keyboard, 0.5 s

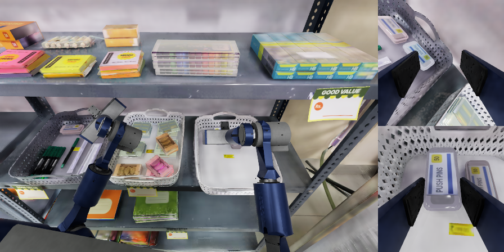R 121 501 489, -1 73 68, 100 0 2, 44. L -336 439 552, -43 49 76, 63 -44 64, 56. Base. Head 10 42. Camera 552, 0 67 75, 100 0 0

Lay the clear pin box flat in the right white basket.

R> x44 L> a41 f34 w26 k10 q38 l11 B 0 0 -0.1
